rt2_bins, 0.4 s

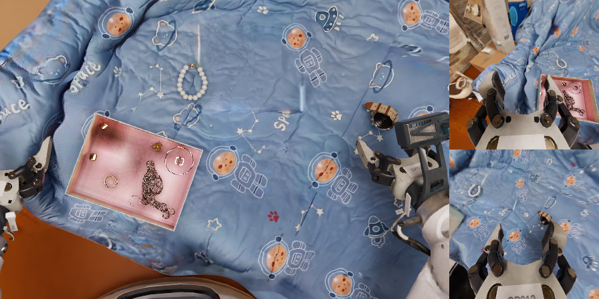R 459 -324 165, 79 19 -58, 22 -97 -2, 83. L 456 234 203, 94 -18 -28, -19 -98 -1, 84. Camera 303 9 871, 19 -10 -98, -2 -99 10

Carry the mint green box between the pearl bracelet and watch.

0 117 204 116 141 137 111 179 120 116 110 130 147 111 178
